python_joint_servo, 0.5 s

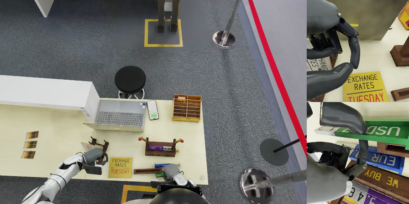R joints -7 -5 44 -85 70 29 20, 267 -17 46, -1 22 -98, 99 10 1, 7, tips 64 101 103, 63 113 139, 46 91 76, 21 106 83, 1 113 79. L joints -19 61 -49 -87 -8 -3 -35, 293 324 207, -20 -59 -78, -91 41 -7, 0, tips 58 -117 75, 55 -127 120, 32 -104 59, 13 -114 66, -8 -116 61. Camera 71 36 1385, 47 3 -88, 6 -100 0
right.servo_j([-0.115, -0.090, 0.776, -1.481, 1.222, 0.501, 0.341])
right.gripper.move(0.007)
right.move_thumb(0.064, 0.101, 0.103)
right.move_index(0.063, 0.113, 0.139)
right.move_middle(0.046, 0.091, 0.076)
right.move_ring(0.021, 0.106, 0.083)
right.move_little(0.001, 0.113, 0.079)
left.servo_j([-0.334, 1.067, -0.852, -1.513, -0.138, -0.050, -0.610])
left.gripper.move(0.000)
left.move_thumb(0.058, -0.117, 0.075)
left.move_index(0.055, -0.127, 0.120)
left.move_middle(0.032, -0.104, 0.059)
left.move_ring(0.013, -0.114, 0.066)
left.move_little(-0.008, -0.116, 0.061)

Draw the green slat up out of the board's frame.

right.servo_j([-0.121, -0.085, 0.782, -1.430, 1.227, 0.461, 0.327])
right.gripper.move(0.000)
right.move_index(0.063, 0.114, 0.139)
left.move_thumb(0.058, -0.117, 0.076)
